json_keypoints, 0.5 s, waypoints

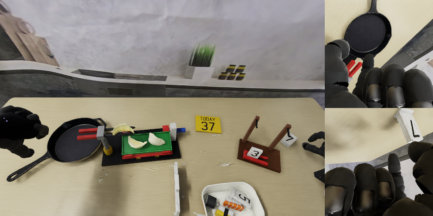R 508 -530 78, 70 40 -60, -51 86 -2, 23, tips -37 -148 184, -21 -173 184, -26 -129 97, -21 -133 86, 2 -125 79. L 413 332 222, 0 8 -100, 100 0 0, 33, tips -39 128 201, -18 166 196, -20 121 110, -9 124 99, -1 121 84. Camera 163 -12 615, 70 1 -72, 0 -100 -1
{"right": {"points": [424.9, -578.2, 149.7, 519.3, -548.7, 78.4, 497.4, -511.7, 77.7], "thumb": [-37.4, -147.8, 183.9], "index": [-20.8, -173.4, 184.1], "middle": [-25.6, -129.2, 97.4], "ring": [-20.9, -133.4, 86.3], "little": [2.0, -124.8, 79.2]}, "left": {"points": [413.4, 321.9, 341.9, 439.3, 332.1, 222.2, 386.3, 331.9, 222.4], "thumb": [-38.9, 127.8, 201.1], "index": [-18.0, 165.8, 196.4], "middle": [-20.3, 121.2, 109.5], "ring": [-8.7, 123.6, 98.9], "little": [-0.5, 121.5, 84.1]}}

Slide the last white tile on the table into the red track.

{"right": {"points": [461.5, -561.2, 123.0, 556.6, -534.5, 51.1, 533.6, -494.3, 50.4], "thumb": [-37.3, -148.0, 183.9], "index": [-20.7, -173.2, 184.0]}, "left": {"points": [413.3, 321.9, 342.0, 439.1, 331.9, 222.3, 386.4, 331.8, 222.5], "thumb": [-38.6, 127.1, 201.2], "index": [-18.3, 166.3, 196.6]}}
